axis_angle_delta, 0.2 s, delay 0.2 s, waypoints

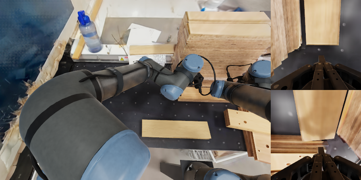R 462 -617 78, 16 -44 -89, 99 4 15, 0. L 458 -213 75, 16 -5 -99, -99 -2 -16, 0. Camera 78 4 742, 48 4 -87, 5 -100 -1

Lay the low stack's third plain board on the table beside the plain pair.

right position: 0.1 -0.2 -1.1; rotation: 0.92 -0.32 -0.21 0.4; gripper: 0.0
left position: 0.0 0.1 -1.1; rotation: -0.37 -0.89 0.27 0.1
